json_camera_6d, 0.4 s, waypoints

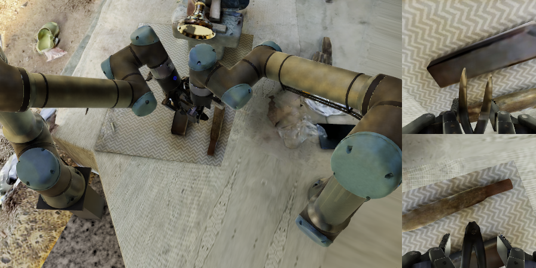R 3 -72 1113, -1 43 90, -54 76 -37, 65. L -52 -96 1144, 40 63 67, 55 -75 37, 42. Camera 1115, 1 -43 -90
{"right": {"position": [0.003, -0.072, 1.113], "rotation": [0.842, 0.490, -0.226, -0.540, 0.758, -0.366], "gripper": 0.065}, "left": {"position": [-0.052, -0.096, 1.144], "rotation": [-0.733, -0.220, 0.643, 0.550, -0.749, 0.370], "gripper": 0.042}}

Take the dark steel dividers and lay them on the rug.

{"right": {"position": [0.007, -0.076, 1.102], "rotation": [0.842, 0.491, -0.222, -0.539, 0.759, -0.366], "gripper": 0.066}, "left": {"position": [-0.052, -0.096, 1.144], "rotation": [-0.733, -0.220, 0.644, 0.550, -0.749, 0.370], "gripper": 0.002}}
